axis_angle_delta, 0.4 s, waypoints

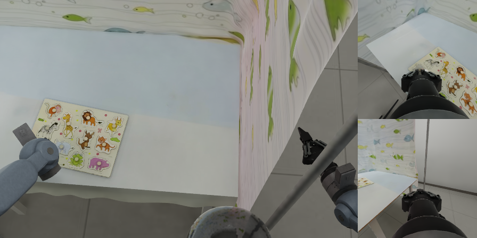R 518 -253 118, 86 40 -31, 42 -91 -1, 0. L 429 553 20, 37 34 -86, 67 -74 0, 12. Camera -64 61 1425, 41 3 -91, 8 -100 0

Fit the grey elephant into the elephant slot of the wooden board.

right position: 0.0 0.0 0.0; rotation: -0.15 0.86 -0.49 0.1
left position: 0.0 0.1 -0.2; rotation: 0.53 0.84 0.07 0.1; gripper: 0.0
